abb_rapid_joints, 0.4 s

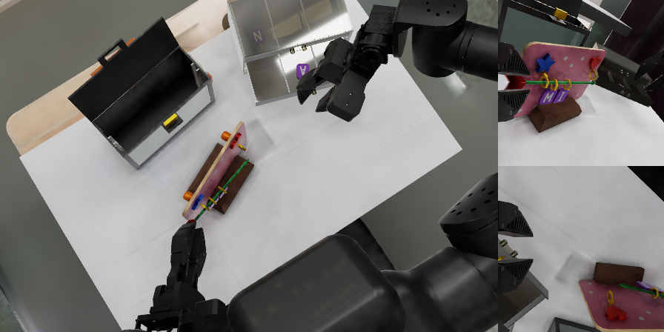R joints -19 -72 44 -107 10 -10 62, 354 -258 123, 1 34 -94, 82 53 20, 29. L joints -46 67 -116 -132 -3 29 36, 263 73 116, 69 -56 -45, -64 -19 -75, 18. Camera 145 22 1338, 14 -9 -99, -54 -84 0
T_ROB_R: MoveAbsJ [-18.9,-72.3,44.1,-106.6,9.7,-9.9,61.8], vmax, fine, tool0;
T_ROB_R: g_MoveTo 29.0;
T_ROB_L: MoveAbsJ [-45.7,67.1,-116.4,-132.4,-2.6,29.0,35.9], vmax, fine, tool0;
T_ROB_L: g_MoveTo 18.1;

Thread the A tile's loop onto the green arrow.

T_ROB_R: MoveAbsJ [-30.7,-59.9,46.5,-91.2,19.9,-24.7,76.7], vmax, fine, tool0;
T_ROB_R: g_MoveTo 30.0;
T_ROB_L: g_MoveTo 0.0;
